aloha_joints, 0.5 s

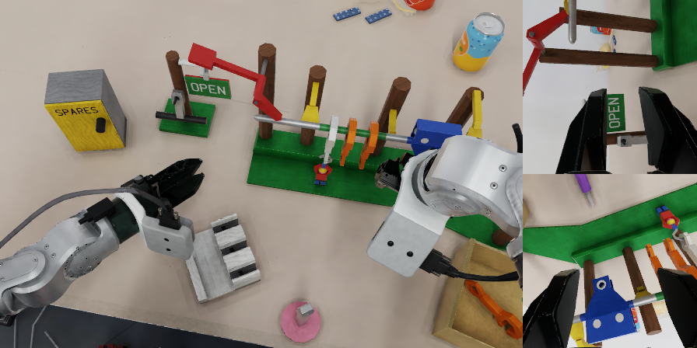R joints -125 -73 109 14 -1 -48 62, 331 -173 187, 35 4 -94, 25 96 14, 57. L joints -26 71 -36 -39 15 21 -5, 324 85 139, 81 -55 -21, -27 -3 -96, 23. Camera 75 -59 662, 45 10 -89, 22 -97 0
[-0.454, 1.236, -0.636, -0.675, 0.269, 0.372, -0.085, 0.28, -2.173, -1.268, 1.906, 0.251, -0.017, -0.843, 1.083, 0.69]

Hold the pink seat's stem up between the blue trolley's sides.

[-0.454, 1.236, -0.636, -0.675, 0.269, 0.372, -0.085, 0.28, -2.122, -1.273, 1.932, 0.097, 0.392, -0.589, 1.312, 0.58]
